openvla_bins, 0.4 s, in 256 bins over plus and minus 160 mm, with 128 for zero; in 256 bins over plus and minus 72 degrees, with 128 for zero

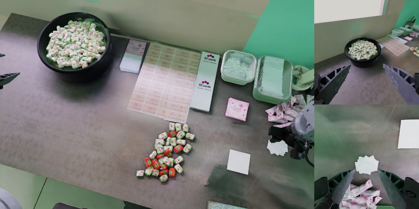R 399 126 826, 1 38 92, -96 -25 11, 54. L -431 -111 747, 60 -31 74, 69 67 -28, 83. Camera 846, 0 -38 -92

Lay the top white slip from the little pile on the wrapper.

128 130 132 128 127 127 166 128 128 128 128 128 128 255
